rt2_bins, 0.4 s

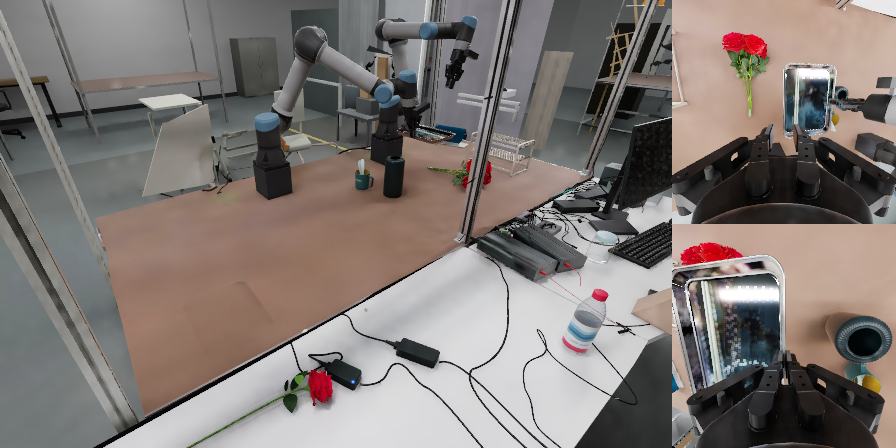R 381 201 293, -1 27 -96, 4 -96 -27, 3. L 368 456 499, 1 -28 -96, 3 -96 28, 28. Camera 1535 -1110 777, -70 51 -51, 59 81 -1

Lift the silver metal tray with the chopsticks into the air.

0 128 128 128 128 128 128 255 128 128 128 128 128 128 170
